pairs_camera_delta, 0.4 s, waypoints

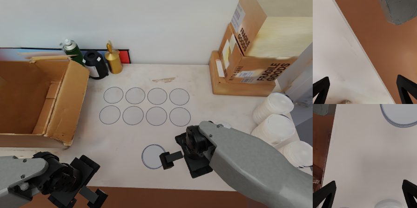R 115 183 595, 2 51 86, -32 -81 49, 88. L -224 247 539, 0 51 86, -50 74 -44, 89. Camera 711, -1 -49 -87

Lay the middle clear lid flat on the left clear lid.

R: position x=+15 y=+2 z=-8 rotation rx=+0.0 ry=+0.1 rz=+0.4 grip=+2 | L: position x=-1 y=+0 z=+0 rotation rx=+0.5 ry=+0.3 rz=-0.2 grip=+1
